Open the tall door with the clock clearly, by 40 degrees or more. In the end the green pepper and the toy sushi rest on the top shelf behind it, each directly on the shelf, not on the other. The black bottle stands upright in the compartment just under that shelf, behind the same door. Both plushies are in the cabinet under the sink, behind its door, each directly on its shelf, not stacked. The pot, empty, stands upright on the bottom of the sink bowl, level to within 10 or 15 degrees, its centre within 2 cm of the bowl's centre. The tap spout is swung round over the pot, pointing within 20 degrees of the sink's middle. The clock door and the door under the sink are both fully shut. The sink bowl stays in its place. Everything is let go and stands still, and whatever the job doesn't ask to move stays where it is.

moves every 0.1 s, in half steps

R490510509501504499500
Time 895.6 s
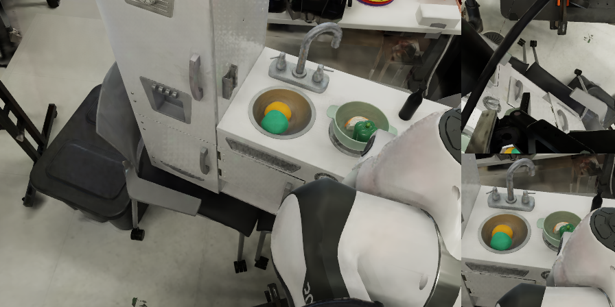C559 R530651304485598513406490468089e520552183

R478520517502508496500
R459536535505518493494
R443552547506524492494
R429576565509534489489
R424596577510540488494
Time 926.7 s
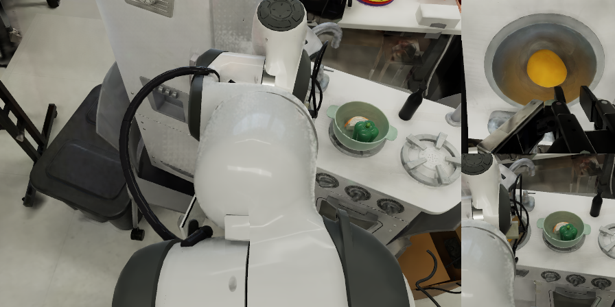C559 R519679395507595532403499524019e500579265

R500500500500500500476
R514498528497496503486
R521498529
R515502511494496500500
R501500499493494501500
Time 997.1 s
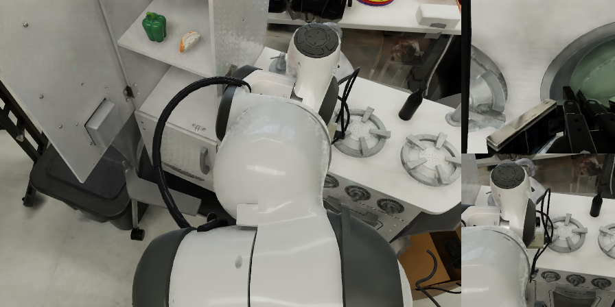C559 R538691393510595529405501531005e502584269

R508528506
R508526506
R507524505
R507524505
R507522505
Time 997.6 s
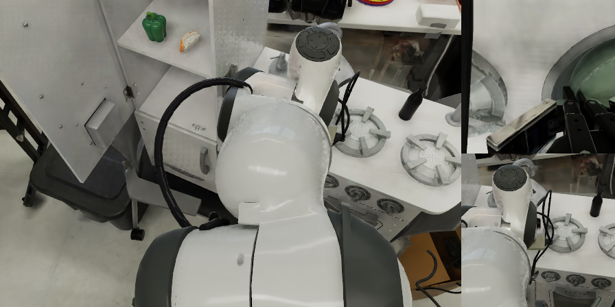C559 R538693393509595529405500531005e502585270

R505514506
R501508507
R497504506
R497502503
hold
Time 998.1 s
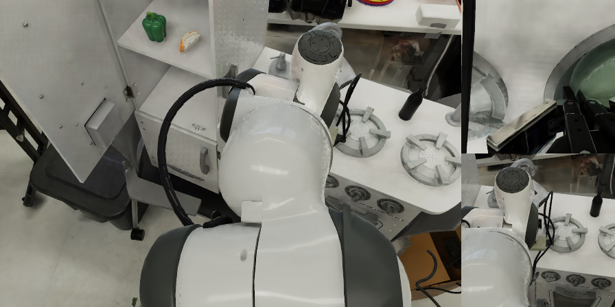C559 R539695394509595530405500531005e503586271

hold
hold
hold
R499502499500500500514
R499502499500500500509
R499502499500500500507
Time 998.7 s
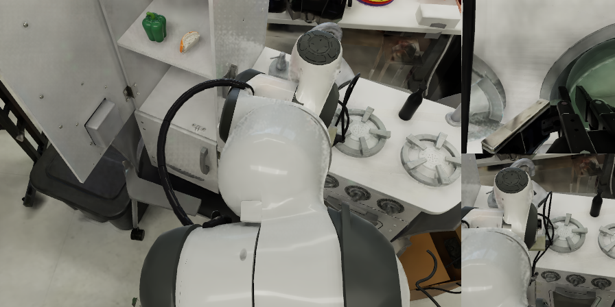C559 R538695394509595529405499531015e503587271

hold
R504496499
R503496497
R503496497
R503496497
R503496497
R503496497
R503496497
R503496497
R501480499
R501464499
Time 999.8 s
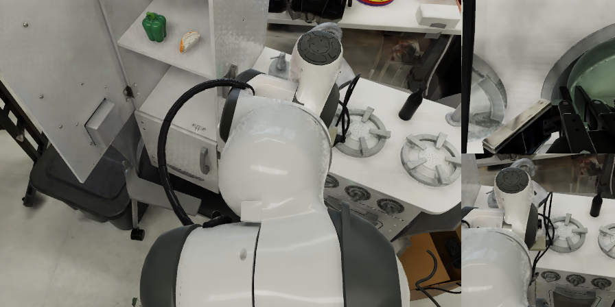C559 R539695394509595530405500531013e503586270

R499434501
R494410503504498499500
R488380514517496495500
R483362523529494490500
R479346536546492485492
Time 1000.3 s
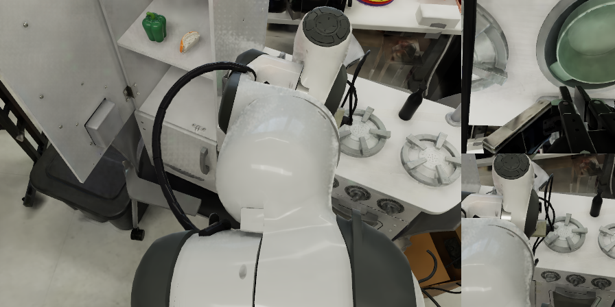C559 R540676400511590541405498530012e503581267

R478340541558490480492
R478344550559490479491
R480350559559490479500
R486384583547490484500
R491414606537492488500
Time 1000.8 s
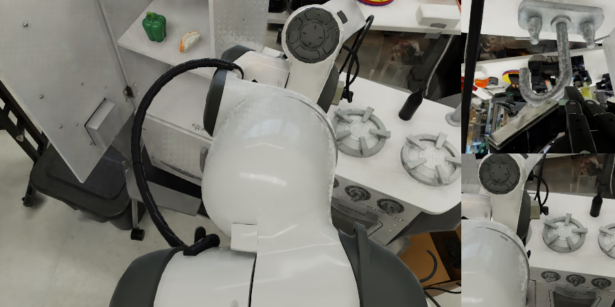C559 R538648413518568571403499525002e501576263

R500456625522494491500
R510484645513496494500
R513520645507496496498
R513544639
R509558616
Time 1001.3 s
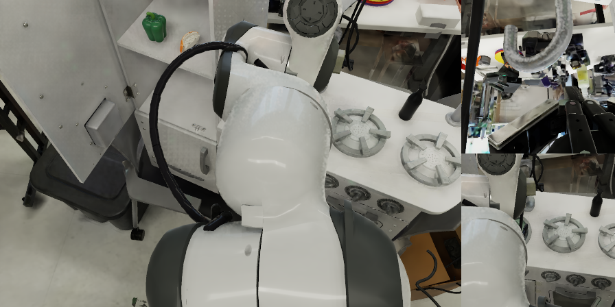C559 R540646432518562576403501522002e504590273

R507562597
R501554575
R497546559
R495528542
R494514529
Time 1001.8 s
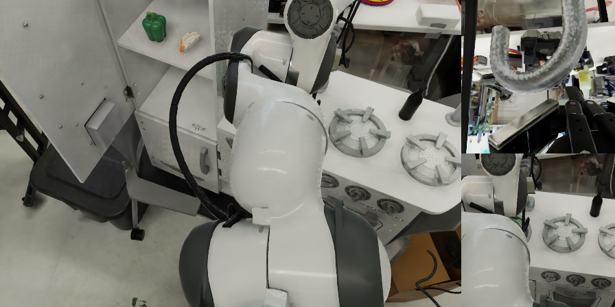C559 R542654441518561577402501522002e508607280

R493506520
R491504514
R490506509
R491508508
R494508505
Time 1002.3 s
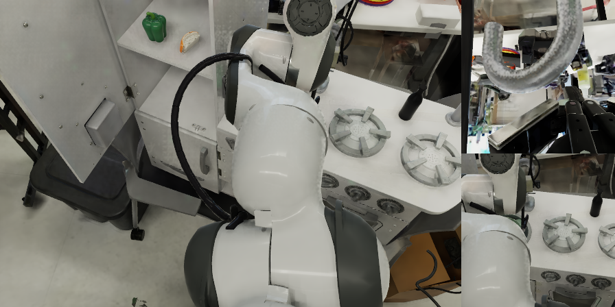C559 R541654443517561577402500522002e509609281

R498506504
R501504501
hold
hold
hold
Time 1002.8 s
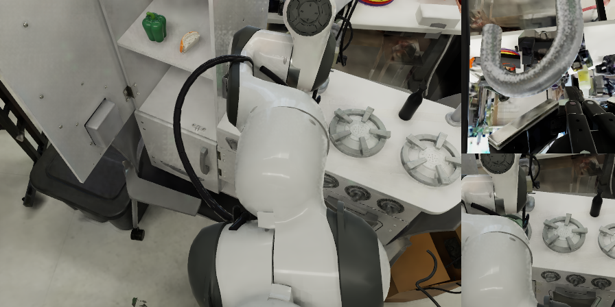C559 R541655444517562577403500522002e510611281

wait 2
R516502494
R532506490
R552510483
R565510476
R568510462
R567508449
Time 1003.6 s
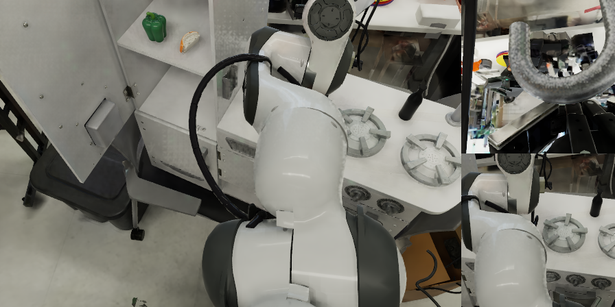C559 R552657442518562576403499524002e514610281

R556508430
R542506416
R516506399
R495508385
R469510377
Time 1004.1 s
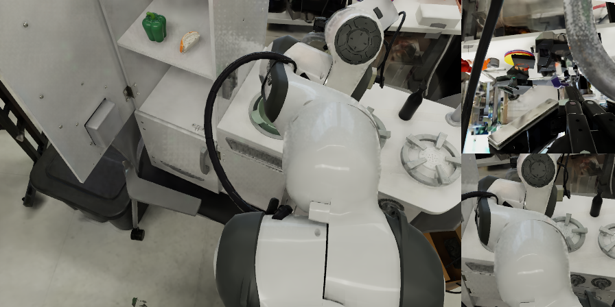C559 R559658432518560578403498523002e518599276

R454514372496498498498
R441516378493498498498
R435518384493500498498
R435514402494500497498
R437508416
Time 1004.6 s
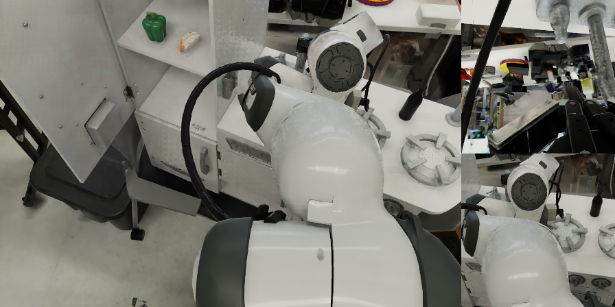C559 R550660420516561577402498522002e514586270

R448504431
R459500440
R467498449499504496498
R471496453502504496498
R486494458502506496498
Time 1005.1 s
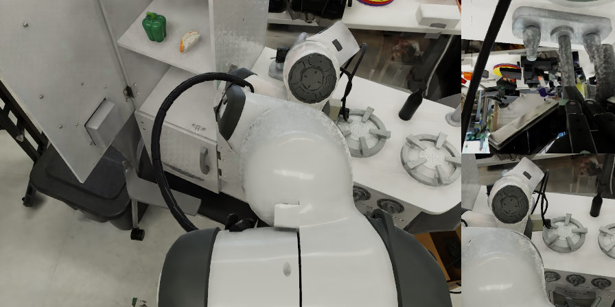C559 R538662415515563577402499520002e508581267

R499492463503506497498
R509490468501506499498
R514490471501506499498
R515488472501506499498
R513490472501506499498
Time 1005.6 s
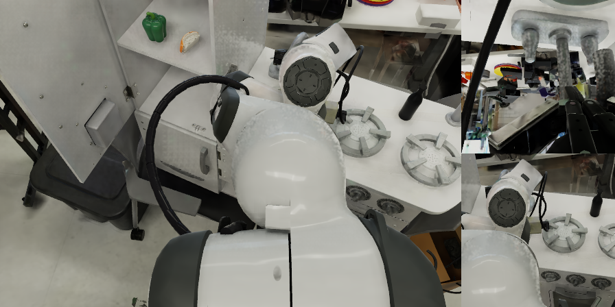C559 R538661413516562577402500521002e506580267

R508492476
R504498480
R501502489
R500502494
hold
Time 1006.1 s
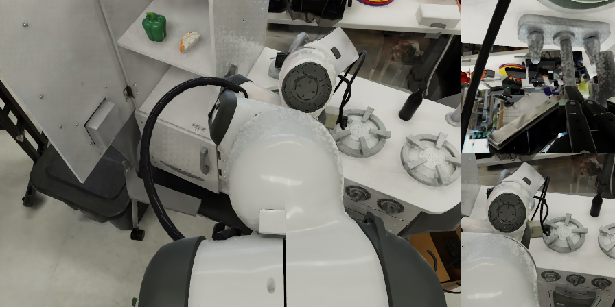C559 R538661410518562576403499523002e505578265

hold
R501500504
R501500504
R500500506
R500500506
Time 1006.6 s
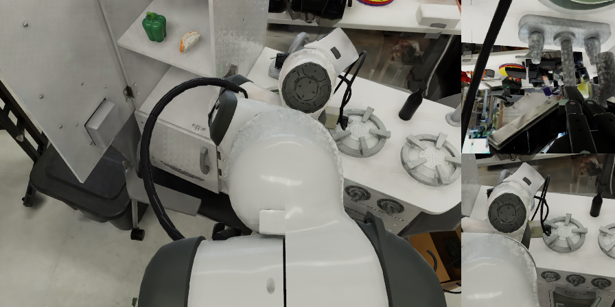C559 R538661410518562576403500523002e505578265

R500500506
R500500506
R500500506
R500500506
R500500506
R501502504
R501502504
R500504503
R500504503
R513502488
R524500473
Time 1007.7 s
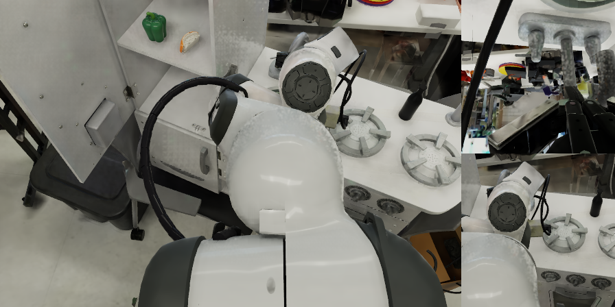C559 R539660410518562577403500523002e506578265

R552500450500502500498
R573498428500504500498
R607508416497512503518
R630514411494518503518
R648524413494522503533
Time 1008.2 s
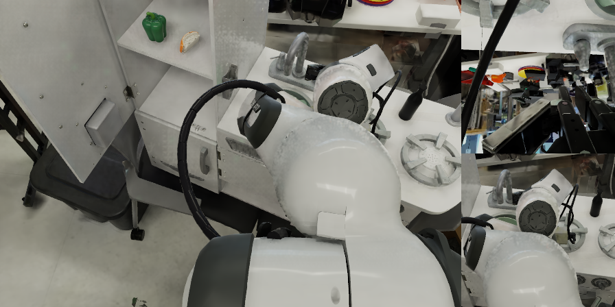C559 R558664401524562574405500531019e515576263

R657530417494524503524
R651534425496524501529
R639532433496524501519
R614528447497520503519
R594528458497518503509
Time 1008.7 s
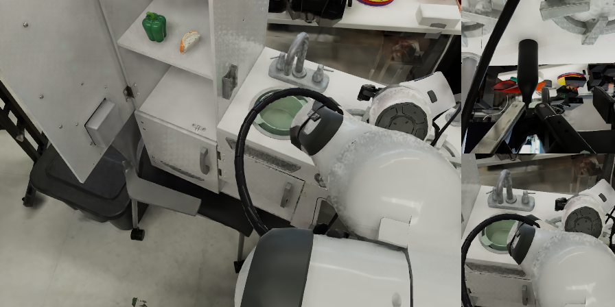C559 R586669389535565568411501545056e523577262

R568522471500514503512
R552518480500512503500
R530510491501508504500
R516504499503506503500
R506502503
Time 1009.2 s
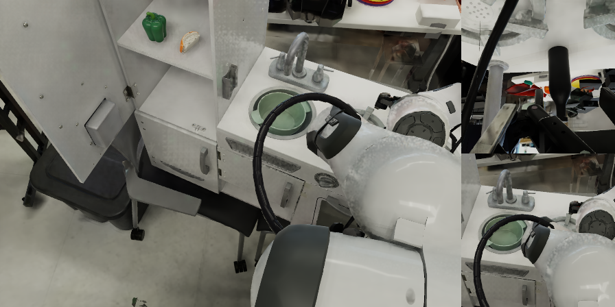C559 R595672385538566565413501549064e526578262

hold
hold
hold
hold
hold
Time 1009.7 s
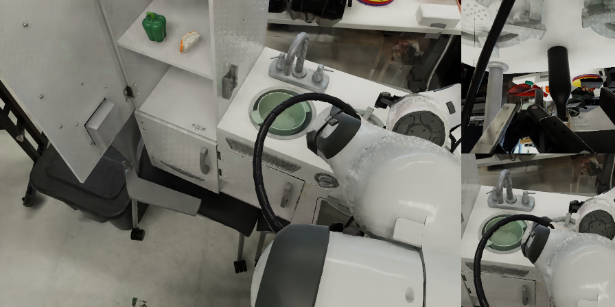C559 R595672385538566565414500550064e526578262

hold
R509506510
R516512521
R525524537
R532536547
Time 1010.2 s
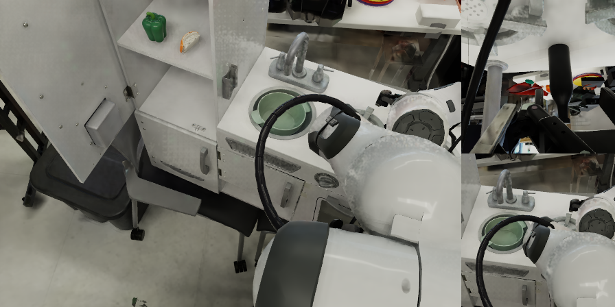C559 R596674388538565566414500551064e527581264

R534544553
R533548554
R529542547
R525534542
R516530529
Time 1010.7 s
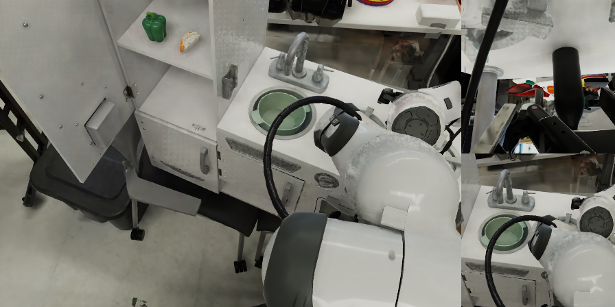C559 R601681395539564566414500551064e529591270

R512530519
R507522510
R503514506
R501506504
hold
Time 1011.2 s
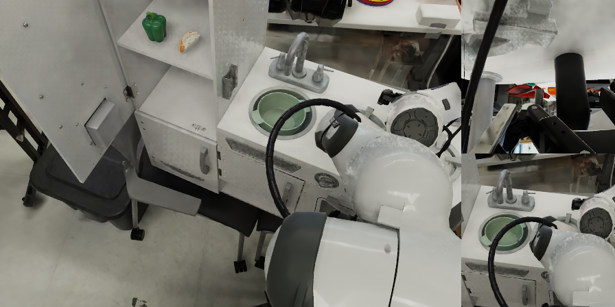C559 R603683397539564566414501551064e530594272

R499502501497498506460
R499504499497498506460
R499504499497498506460
R497502500497498503460
R496500498499500501460
